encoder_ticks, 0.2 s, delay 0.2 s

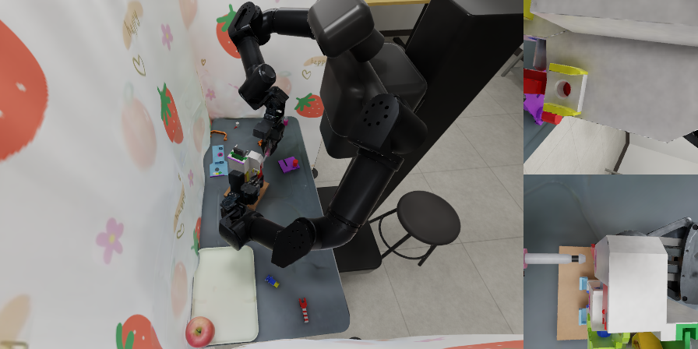R joints -77 -40 102 -131 -123 47 -59, 235 -44 205, 14 22 -97, 85 -53 0, 15. L joints -38 36 -78 -70 38 -20 -78, 278 39 134, -58 -77 -26, -82 55 18, 10. Camera 323 575 956, -5 -56 -83, -100 10 0
1175,1594,3214,553,650,2582,1376,15,1619,2454,1156,1250,2484,1825,1159,10

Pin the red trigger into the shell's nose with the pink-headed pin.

1176,1600,3213,559,641,2572,1365,0,1619,2454,1156,1250,2484,1825,1159,0
